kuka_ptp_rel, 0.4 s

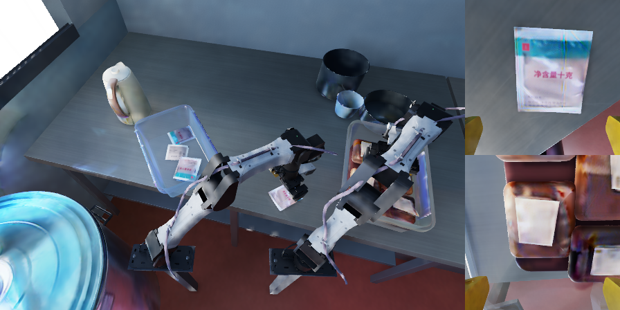R joints -44 104 105 -87 0 -27, 248 -473 198, 5 -5 -100, -29 -96 3, 83. L joints -59 140 133 -82 2 -1, 241 -184 81, 0 -4 -100, -85 -53 2, 93. Camera -179 -20 890, 56 3 -83, 3 -100 -1

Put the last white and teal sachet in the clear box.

R: GRIP(83.1)
L: PTP_REL {A1 -0.65, A2 1.51, A3 1.70, A4 -0.02, A5 -0.04, A6 0.41}
L: GRIP(94.0)
